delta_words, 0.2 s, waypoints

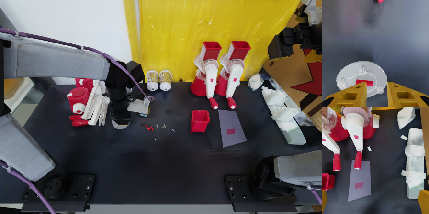R 363 228 362, 2 90 43, 100 0 -4, 93. L -134 478 320, -1 100 -2, 3 -2 -100, 17. Camera 526, 1 78 63, 100 -1 0

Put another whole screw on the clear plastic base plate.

R right 0 L right 36 up 6 near 14 tipaway 1 cw 7 tipright 1 open 1
